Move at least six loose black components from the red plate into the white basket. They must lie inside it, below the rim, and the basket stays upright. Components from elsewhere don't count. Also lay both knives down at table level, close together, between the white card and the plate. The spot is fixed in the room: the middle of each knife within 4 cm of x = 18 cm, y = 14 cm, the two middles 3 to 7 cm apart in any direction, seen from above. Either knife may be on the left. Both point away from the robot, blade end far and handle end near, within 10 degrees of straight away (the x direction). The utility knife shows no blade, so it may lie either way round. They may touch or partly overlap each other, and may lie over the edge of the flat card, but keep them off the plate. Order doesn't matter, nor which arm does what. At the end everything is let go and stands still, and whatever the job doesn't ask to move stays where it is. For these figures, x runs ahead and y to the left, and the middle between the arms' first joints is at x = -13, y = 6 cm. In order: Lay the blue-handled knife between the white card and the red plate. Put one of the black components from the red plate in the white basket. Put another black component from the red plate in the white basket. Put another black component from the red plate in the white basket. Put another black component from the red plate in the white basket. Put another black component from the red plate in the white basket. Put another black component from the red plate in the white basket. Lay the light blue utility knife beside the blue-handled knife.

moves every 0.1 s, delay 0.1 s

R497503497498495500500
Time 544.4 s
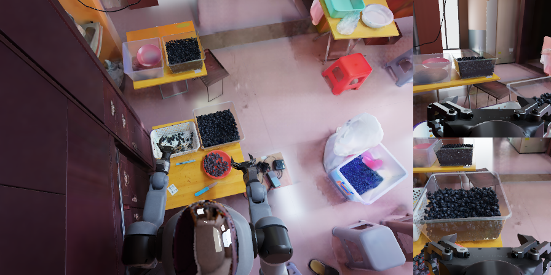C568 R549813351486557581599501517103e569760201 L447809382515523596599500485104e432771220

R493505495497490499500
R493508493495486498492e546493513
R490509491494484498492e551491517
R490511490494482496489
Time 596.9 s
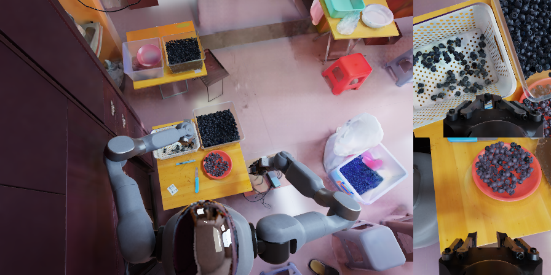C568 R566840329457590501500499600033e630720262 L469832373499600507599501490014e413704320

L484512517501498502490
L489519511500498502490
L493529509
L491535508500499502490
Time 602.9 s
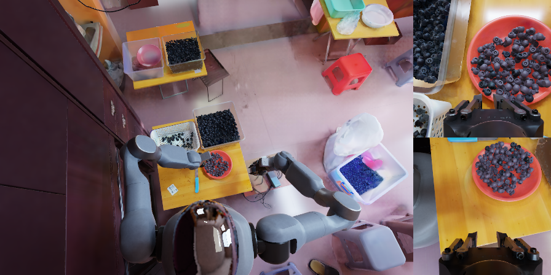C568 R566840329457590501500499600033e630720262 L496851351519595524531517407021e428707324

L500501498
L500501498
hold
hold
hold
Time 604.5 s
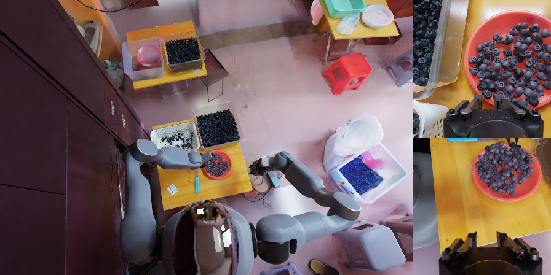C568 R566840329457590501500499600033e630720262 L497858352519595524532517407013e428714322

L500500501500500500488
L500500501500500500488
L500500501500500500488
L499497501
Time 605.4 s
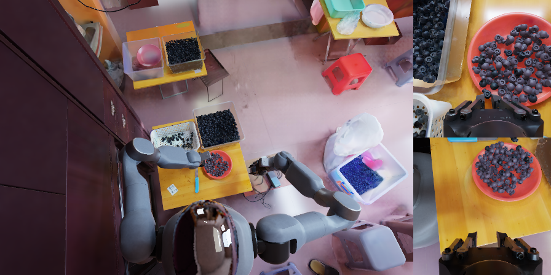C568 R566840329457590501500499600033e630720262 L496853352519595524532517407014e425710323

hold
hold
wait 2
L495487500500497500490
L490474498500494501490
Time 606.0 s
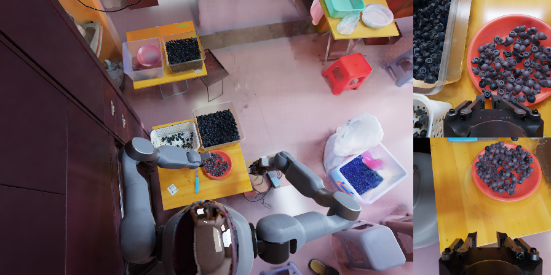C568 R566840329457590501500499600033e630720262 L495851351518595524533517407014e423708322

L485465500499488501490
L482464499498483500490
L478466506498482500490
L478469509497482500490e487472499
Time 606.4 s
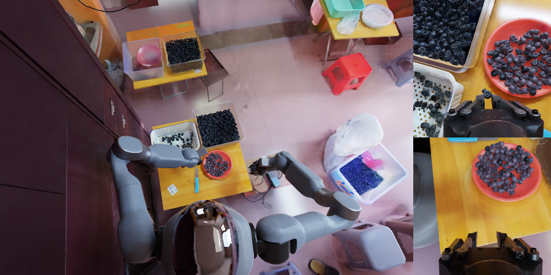C568 R566840329457590501500499600033e630720262 L486838353511596525553516417014e415701321

L478474517498483500490e496471502
L476480524499485501490
L479488520499488501490
L481493525499490500490
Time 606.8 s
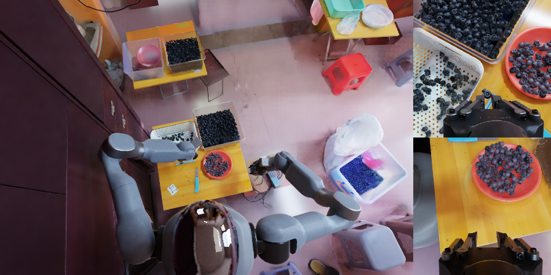C568 R566840329457590501500499600033e630720262 L477829360505597523571513431014e412693321

L481496529498490500490e508487504
L477497536499488500490e512486506
L485497528501493501490
L485506524500493501490
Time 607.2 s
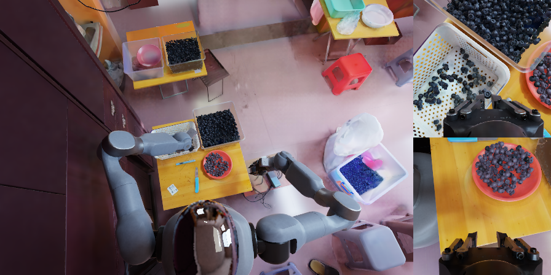C568 R566840329457590501500499600033e630720262 L470828370502597522579512440014e414691322

L486514524498491500490
L482516531498489500490e517509506
L488510522499493500490e517501506
L491517517500493500490
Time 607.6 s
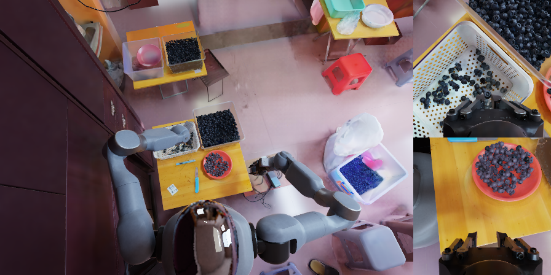C568 R566840329457590501500499600033e630720262 L466834379500598519586510450014e419695324

L492528514499491500490
L492534512499490500490
L495523510499493500490
L497519508500494499490
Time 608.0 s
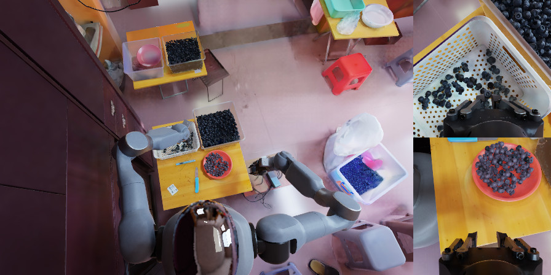C568 R566840329457590501500499600033e630720262 L463844383498598517591509458014e423702324

L500518506500495499490
L499520501499495500490
L500515501499496500490
L499512502
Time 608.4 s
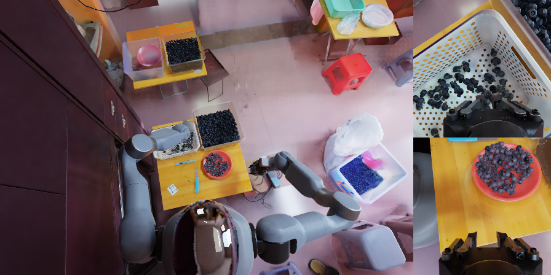C568 R566840329457590501500499600033e630720262 L463851384498599517593508465014e427708324

L500510502500498500490
L501509501
L501508501500498499490
L500508501
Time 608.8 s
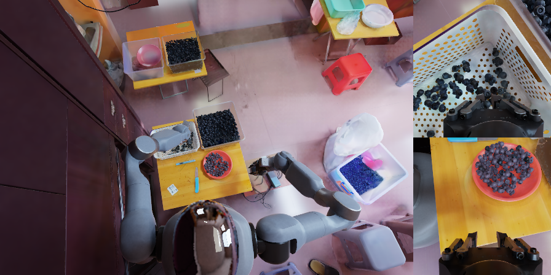C568 R566840329457590501500499600033e630720262 L463854385498599516594508467014e428711323

L500508501500498500490e508505500
L501506500
L500503500500500500514
L499501500500500500507
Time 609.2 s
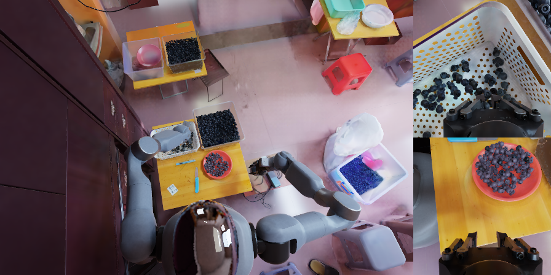C568 R566840329457590501500499600033e630720262 L463855385498599516595507468018e430712323

L499501500500500500505
hold
hold
hold
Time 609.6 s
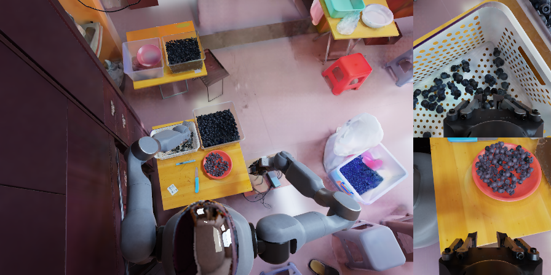C568 R566840329457590501500499600033e630720262 L463856385498599516595507468021e429711323

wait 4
L500485499
L501471497500500499500
L506453494501500497500
L511445486501500496500
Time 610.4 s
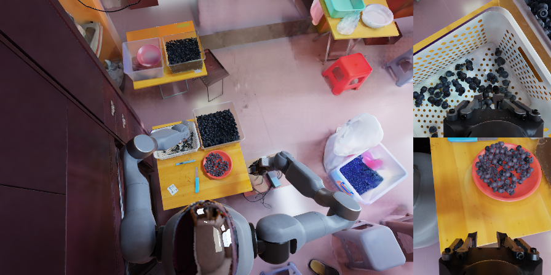C568 R566840329457590501500499600033e630720262 L462843383499598517595506470021e422702323

L521450471501501495500
L529458461501502495500
L531477456500502496500
L528488462500502497500
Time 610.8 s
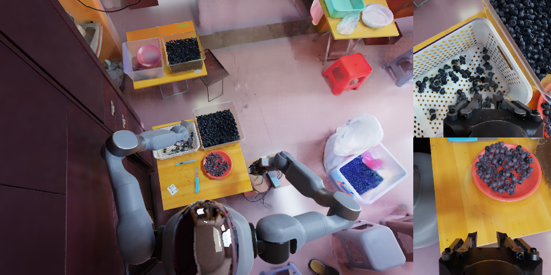C568 R566840329457590501500499600033e630720262 L470830372504598520595502469021e414692322

L526494464500502497500
L518495477
L520502481500501498500e499510499
L524509483501500497500e502517500
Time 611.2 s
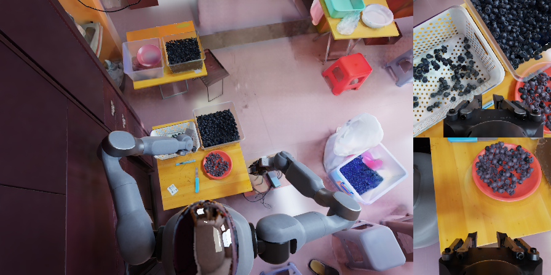C568 R566840329457590501500499600033e630720262 L479829362507598521595500468021e413692322

L530515475500501496500
L520510482
L520514490500501498500
L522521495501500497500
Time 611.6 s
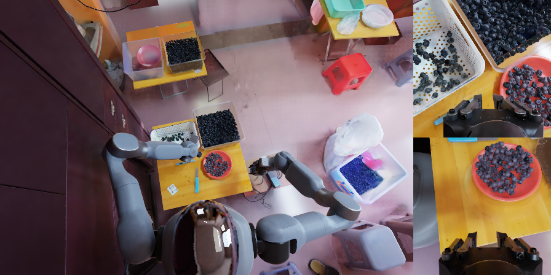C568 R566840329457590501500499600033e630720262 L488835356511597521594496467021e417699322

L525526492500501497500
L517518495
L513515501501500499500e504521497
L510515503e502522495
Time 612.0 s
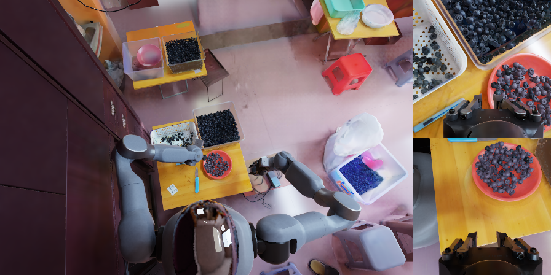C568 R566840329457590501500499600033e630720262 L494842354514597522594494466021e420705323

L508517500499500498500
L507512502
L506509503
L506507501
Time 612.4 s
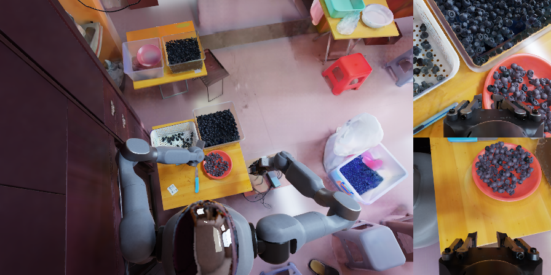C568 R566840329457590501500499600033e630720262 L497848354515597521594493466021e422712321

L505506501e500512496
L504506502e498513495
L504507501500499499500
L503506501
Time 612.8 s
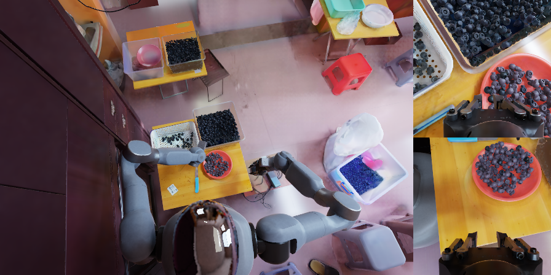C568 R566840329457590501500499600033e630720262 L498851354516597521594492466021e423715320

L504503501
L503501501
L502499501
hold
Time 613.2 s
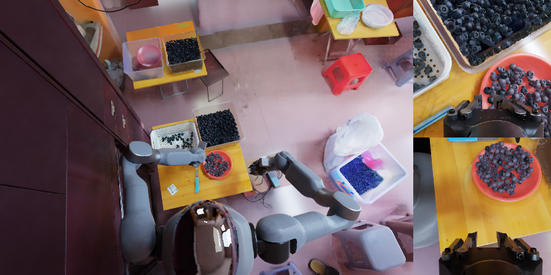C568 R566840329457590501500499600033e630720262 L499852354516596521594492466021e423717320

hold
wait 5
L501506502
L503513504
L502516503
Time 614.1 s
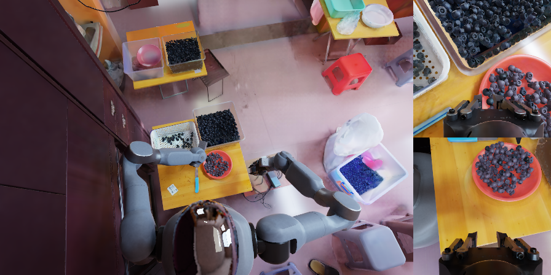C568 R566840329457590501500499600033e630720262 L500854355517596521594491466021e424719320

L499514503e502515494
L498510502e498514494
L499508501
L498505501500500500480
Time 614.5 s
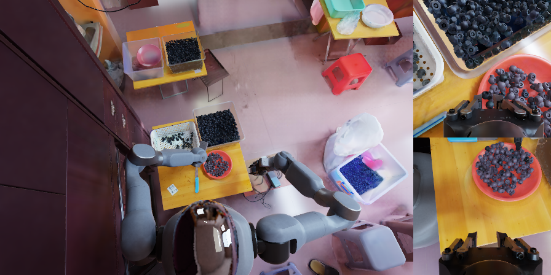C568 R566840329457590501500499600033e630720262 L501857356516596521594492466021e425722318

L499502501500500500480
L498501500500500500484
L498501500500500500484
L498501500500500500484
L497498499
L496495499
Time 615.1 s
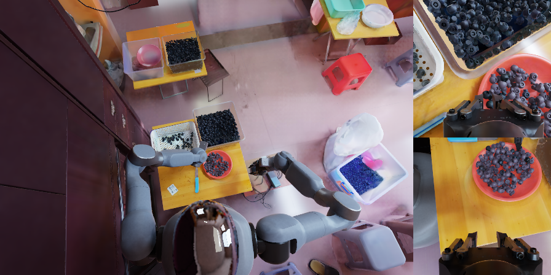C568 R566840329457590501500499600033e630720262 L500857356517596521594491466018e424722318

L495489498
L494484497
L497488497e488498497
L501495499e494503496
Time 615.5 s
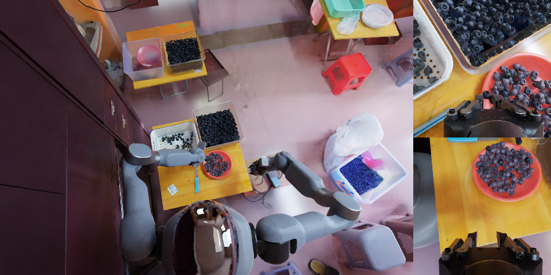C568 R566840329457590501500499600033e630720262 L498853356516596522594492466018e421720318

L502500497
L500501498
hold
hold
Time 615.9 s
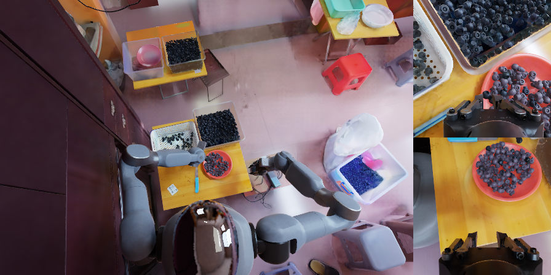C568 R566840329457590501500499600033e630720262 L498852355516596521593492465018e419718318

L496488494500503501490
L492475489500505502490
L489462485501511504490
L489457480501517506490
L481458491500520507490
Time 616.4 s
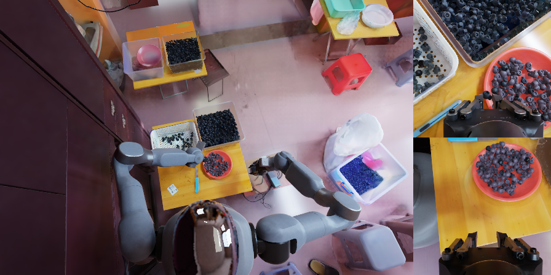C568 R566840329457590501500499600033e630720262 L493840350513597520588498453018e414710319

L474462504499519506490e483459501
L469475520499513505490e489465501
L473487524499509503490
L473492528499507503490
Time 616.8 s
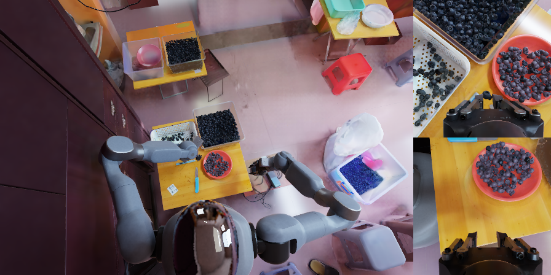C568 R566840329457590501500499600033e630720262 L484830354511598515575501434018e410697320

L480495521500504502490e508477506
L481497524500502502490e514477508
L478499526499504503490
L472499536499504503490
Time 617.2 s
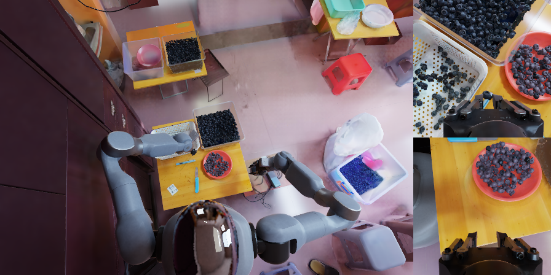C568 R566840329457590501500499600033e630720262 L476829362509599512571502430018e413690322

L481499525
L482504525500502502490e521489509
L481511525499505502490e529492511
L474512534499505504490
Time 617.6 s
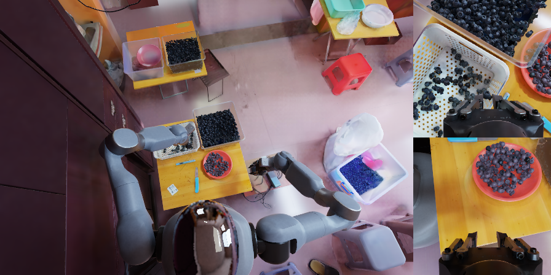C568 R566840329457590501500499600033e630720262 L470831371508599509566501425018e418688324

L480507525500502503490
L488517516500502503490
L492529511498505502490e524522506
L492534510498505502490e527528505
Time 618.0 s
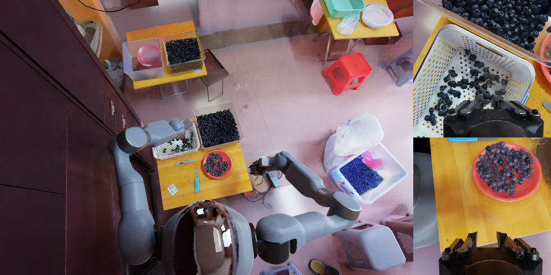C568 R566840329457590501500499600033e630720262 L465839378506600506562501422018e426692326

L490522512500503503490
L494518508500502502490
L498518505500502501490
L498518502499502501490
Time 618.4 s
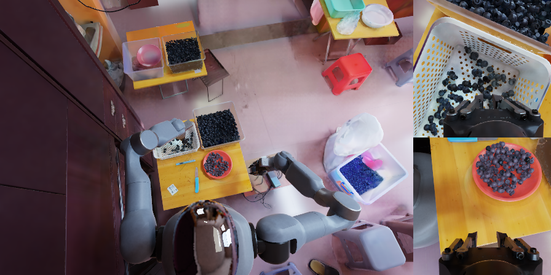C568 R566840329457590501500499600033e630720262 L462848381503600505558502419018e433701326

L499514502
L499511503500501501490
L499509502
L499508501
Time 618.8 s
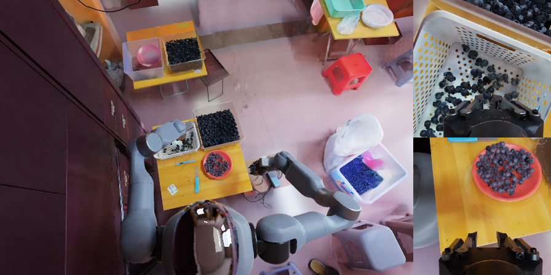C568 R566840329457590501500499600033e630720262 L462853381503600505557502418018e436706326

L499507502500501501490
L499508501
L501508501
L499505501
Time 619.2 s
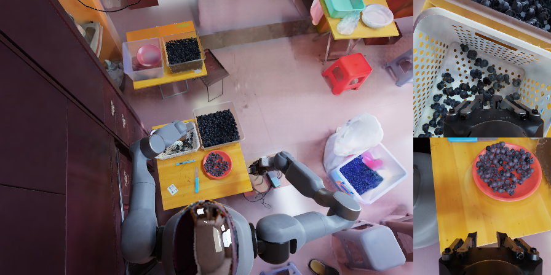C568 R566840329457590501500499600033e630720262 L462855381502600504557503418018e437709326

L499502501500501500514
L500500501500501500508
L500500501500500500506
hold
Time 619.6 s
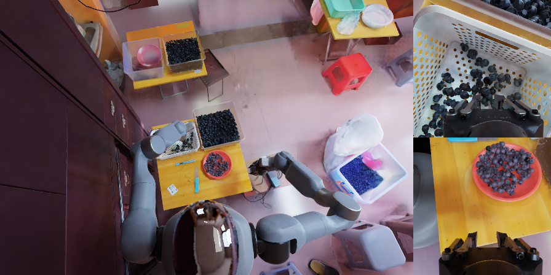C568 R566840329457590501500499600033e630720262 L462856381502600504556503417025e438710325

hold
hold
hold
hold
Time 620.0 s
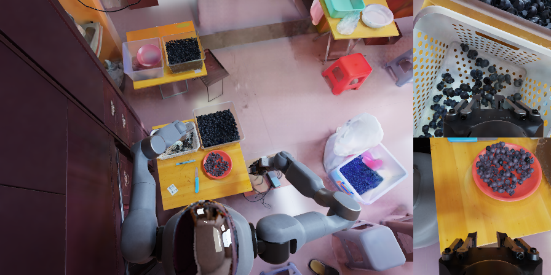C568 R566840329457590501500499600033e630720262 L462856381502600504556502417025e437707326

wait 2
L500487499501502501500
L500473499501504502500
L501455497501506503500
L501447493502508503500
L505450477502510503500e480446500
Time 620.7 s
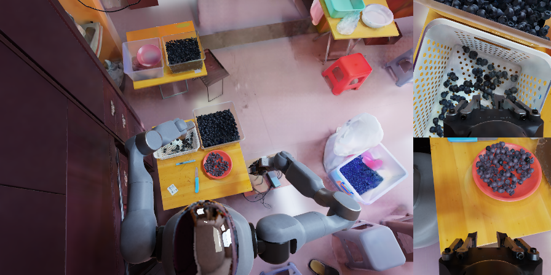C568 R566840329457590501500499600033e630720262 L462841381498600507550507414025e434695327

L508457463501510504500e482450497
L514475455500509502500
L514487458500508501500
L509494458500506501500
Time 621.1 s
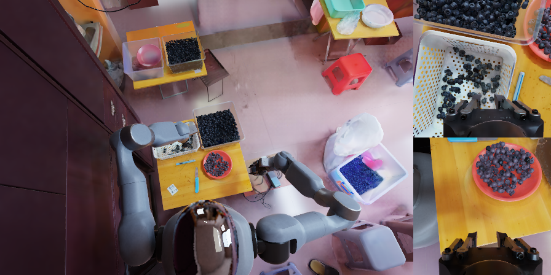C568 R566840329457590501500499600033e630720262 L464829367495599510539511409025e429680327

L507495474500504501500
L506505476501504501500e507495501
L506513475503506502500e510502502
L505517465502508502500
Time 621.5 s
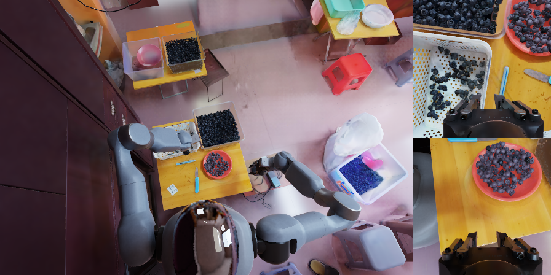C568 R566840329457590501500499600033e630720262 L467832356493599514531515406025e430679327

L503525474503507501500
L500533483503506501500
L499534487503505501500
L499522494502503501500
